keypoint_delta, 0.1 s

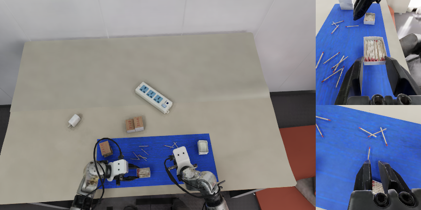R 85 989 236, -21 77 60, 94 -1 34, 12. L -72 965 182, 88 48 5, 6 -1 -100, 31. Camera 1020, 1 90 44, 100 -1 0

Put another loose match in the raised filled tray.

R497501497492500497500500501 L500500500500500504500500495
